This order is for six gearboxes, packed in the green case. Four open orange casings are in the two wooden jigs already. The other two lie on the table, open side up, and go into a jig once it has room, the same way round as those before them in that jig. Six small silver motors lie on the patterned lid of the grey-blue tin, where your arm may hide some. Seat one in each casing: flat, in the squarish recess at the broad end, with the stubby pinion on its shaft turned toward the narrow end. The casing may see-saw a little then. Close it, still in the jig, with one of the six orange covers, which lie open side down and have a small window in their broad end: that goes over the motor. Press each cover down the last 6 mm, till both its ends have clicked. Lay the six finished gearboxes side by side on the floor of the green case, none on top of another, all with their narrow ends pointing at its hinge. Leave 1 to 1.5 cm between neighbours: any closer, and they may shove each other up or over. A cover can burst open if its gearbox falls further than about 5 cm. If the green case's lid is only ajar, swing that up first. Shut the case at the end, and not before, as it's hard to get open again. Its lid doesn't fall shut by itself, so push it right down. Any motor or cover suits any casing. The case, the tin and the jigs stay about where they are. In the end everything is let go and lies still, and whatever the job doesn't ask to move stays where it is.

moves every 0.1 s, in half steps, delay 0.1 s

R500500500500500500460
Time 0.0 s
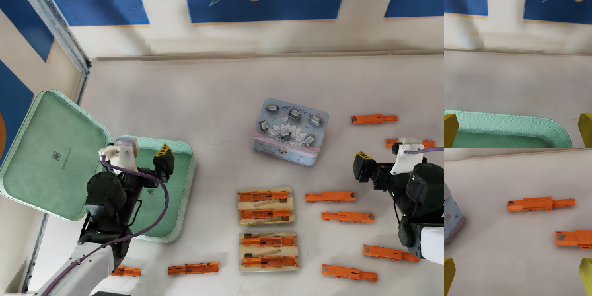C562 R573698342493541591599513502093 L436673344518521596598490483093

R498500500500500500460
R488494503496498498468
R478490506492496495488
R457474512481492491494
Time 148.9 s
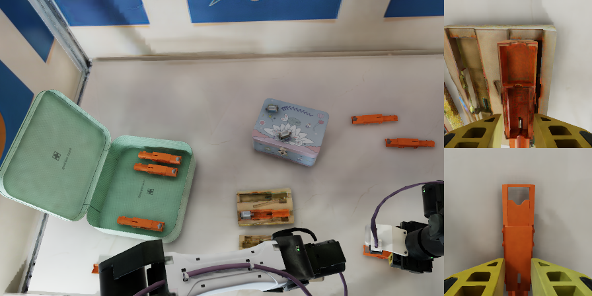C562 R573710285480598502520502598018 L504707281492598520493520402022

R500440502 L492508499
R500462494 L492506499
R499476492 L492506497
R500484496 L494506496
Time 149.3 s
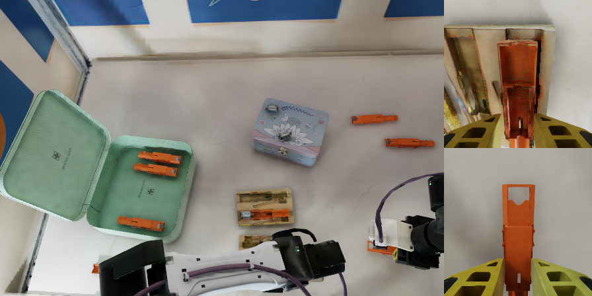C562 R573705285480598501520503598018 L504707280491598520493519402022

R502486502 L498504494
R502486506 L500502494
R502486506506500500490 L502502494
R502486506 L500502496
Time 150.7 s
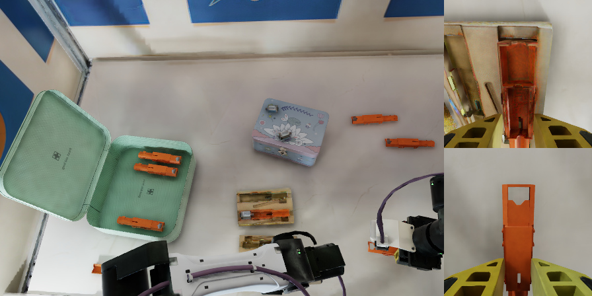C562 R573703285480598503520501598018 L503709279490598519493519402022

L504502496488502499490
L504502496488502499490
L504502496488502499490
L504502496488502499490
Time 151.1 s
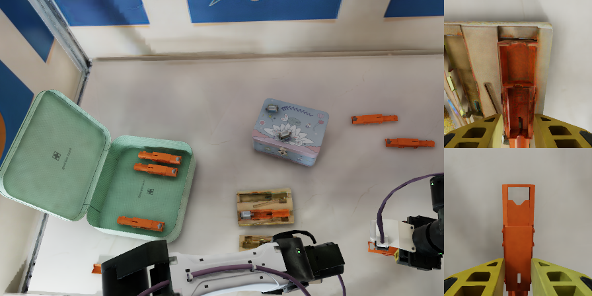C562 R573703285480598503520501598018 L503709279490598518494517402022

L504502496486502499490
L506502496484502497490
L506500498484500495490
L506500498484500495490
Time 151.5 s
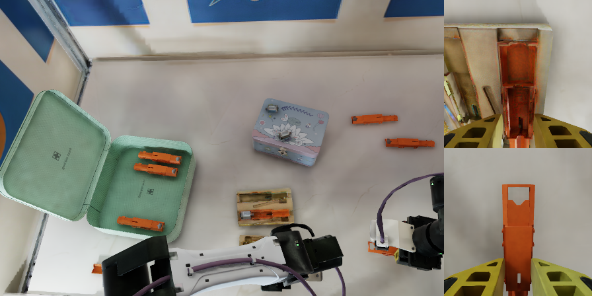C562 R573703285480598503520501598018 L504710279491599511494510401022

L506498498484500495490
L506498500484500495490
L506498500486500495490
L506496500490500497490
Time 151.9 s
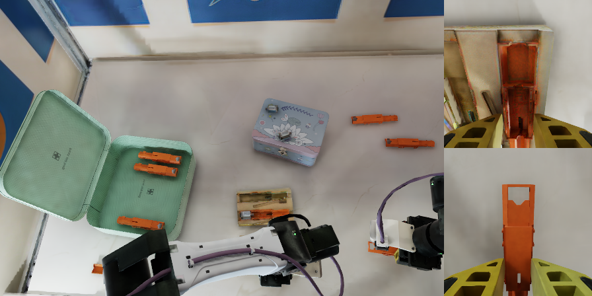C562 R573703285480598503520501598018 L504710280492600502494502400022

L506496498
L506496500
L504496500
L506496500
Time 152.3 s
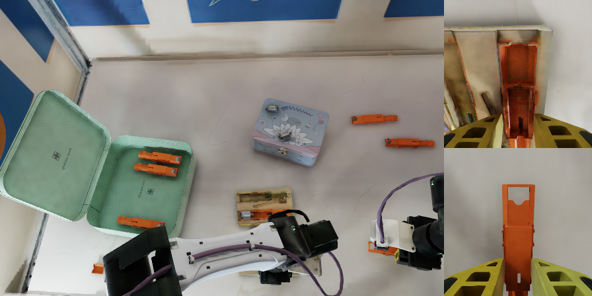C562 R573703285480598503520501598018 L504710280492600500494499400022

L506496500
L504496500
L502496500
L502496502
L502496502
L502496502
hold
L502496502
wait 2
L500498502502500498514
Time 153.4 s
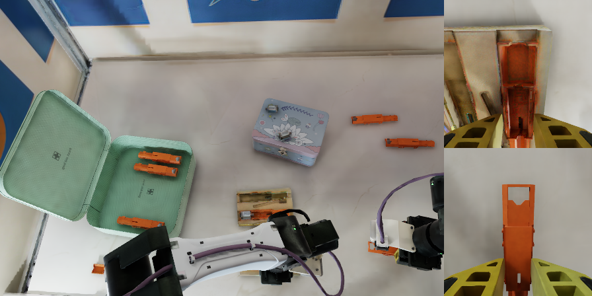C562 R573703285480598503520501598018 L504710279493600499494499400022

L500498502502500498507
hold
L498498504
L498498504
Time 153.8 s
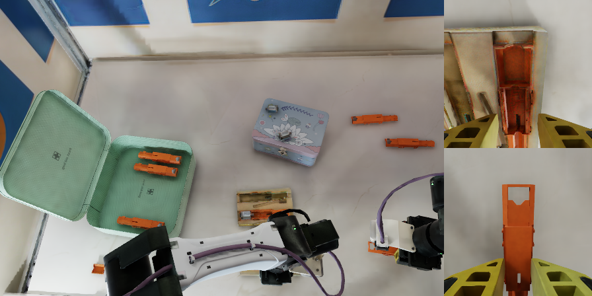C562 R573703285480598503520501598018 L505710279494600498494498400029

L498498504
L498498504
L498498502
L498498502
hold
L496498502
L494486500502500502500
L490474499
L488452497500498504512
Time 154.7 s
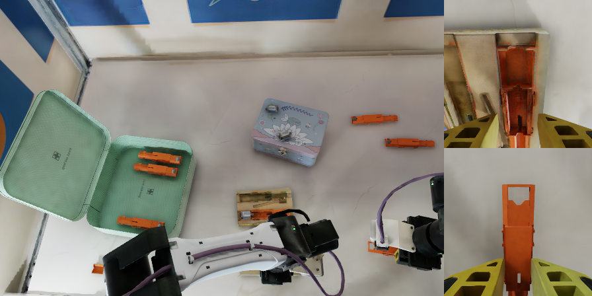C562 R573703285480598503520501598018 L505710279494600499494499400029

L486430497498496506512
L472436496498484506507
L460450497500472506500
L421468494501440508500
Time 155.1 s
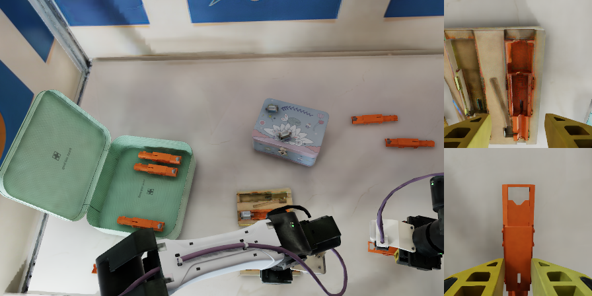C562 R573703285480598503520501598018 L505702280497600500497500400040

R498500502 L389484495501410508500
R485500507 L359490497501380508500
R469498513500498500490 L357490499504360504500
R436496523500496500490 L362488501506348500500
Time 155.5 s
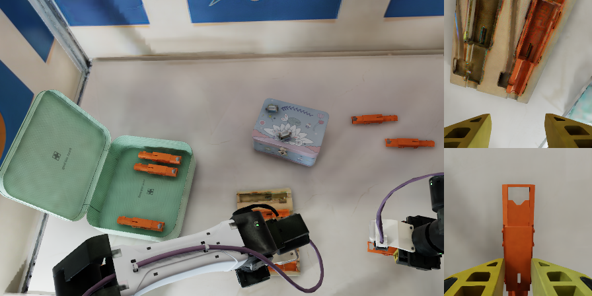C562 R571703285480598502517501599018 L485700279494600499543502410040

R411494535500498500490 L366490503508344499500
R383494548500500500490 L368492503506340500500
R368498557498504500490 L366494501504340500500
R361500563500508498490 L361494499502342502500
